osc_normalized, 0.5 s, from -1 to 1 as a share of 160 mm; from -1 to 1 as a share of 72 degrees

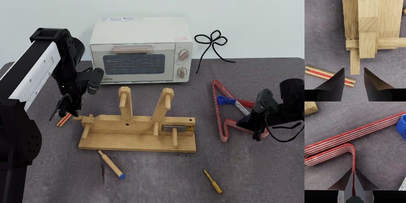R 463 -271 23, 37 60 -71, 85 -52 0, 2. L 479 245 89, 5 1 -100, -99 12 -4, 27. Camera -38 32 606, 73 -3 -69, -3 -100 0

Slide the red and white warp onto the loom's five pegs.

[-0.061, -0.002, 0.175, -0.001, 0.003, -0.003, 1.00, 0.000, 0.000, 0.000, 0.000, 0.000, 0.000, 0.37]
